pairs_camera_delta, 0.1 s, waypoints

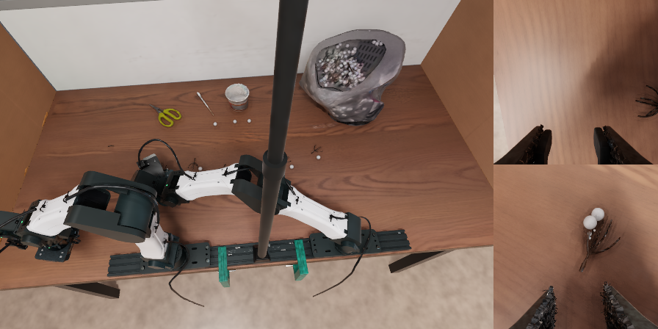R -293 50 946, -38 -20 90, 84 -49 25, 27. L -512 233 794, -32 47 83, 6 -86 51, 27. Camera 879, -2 -51 -86

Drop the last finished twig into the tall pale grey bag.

R: position x=+0 y=-2 z=+2 rotation rx=+0.1 ry=+0.1 rz=+0.3 grip=-1 | L: position x=+0 y=+0 z=+1 rotation rx=-0.1 ry=+0.0 rz=+0.0 grip=-1
